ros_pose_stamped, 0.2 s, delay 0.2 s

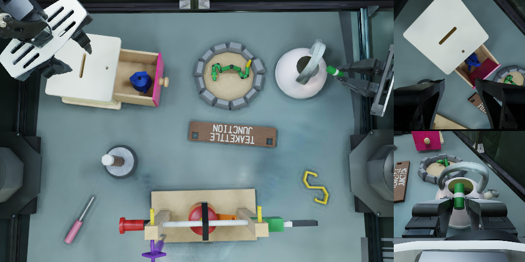R 222 -332 100, 31 87 -38, 94 -33 1, 14. L 209 211 256, 9 -11 -99, 63 -76 14, 40. Camera 2 -8 858, 12 0 -99, -1 -100 0
right_pose: {position: {x: 0.2217, y: -0.3316, z: 0.1001}, orientation: {x: -0.677, y: -0.481, z: -0.456, w: 0.320}}
right_gripper: {position: 0.0142}
left_pose: {position: {x: 0.2086, y: 0.2105, z: 0.2556}, orientation: {x: 0.939, y: 0.338, z: 0.022, w: 0.065}}
left_gripper: {position: 0.0397}

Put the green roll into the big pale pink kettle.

right_pose: {position: {x: 0.2313, y: -0.3127, z: 0.0977}, orientation: {x: -0.677, y: -0.481, z: -0.457, w: 0.320}}
right_gripper: {position: 0.0000}
left_pose: {position: {x: 0.2092, y: 0.2113, z: 0.2511}, orientation: {x: 0.939, y: 0.338, z: 0.019, w: 0.061}}
left_gripper: {position: 0.0403}
